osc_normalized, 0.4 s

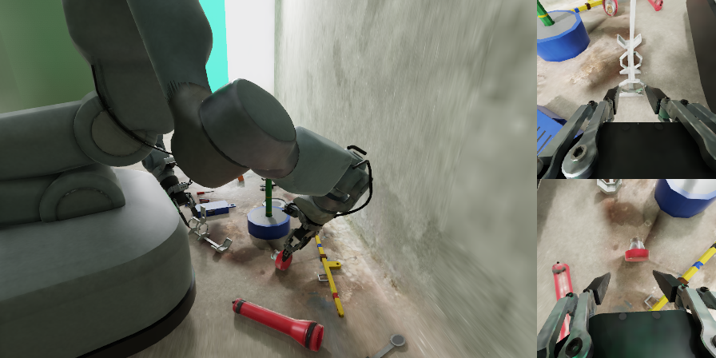R 299 -223 82, -13 40 -91, 96 29 0, 75. L 138 167 40, 20 -74 -64, -97 -26 0, 44. Camera -104 -749 558, 49 79 -36, 85 -52 0

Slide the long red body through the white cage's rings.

[-0.107, -0.250, 0.005, -0.017, -0.013, 0.070, -0.50, 0.000, 0.000, 0.000, 0.000, 0.000, 0.000, 1.00]
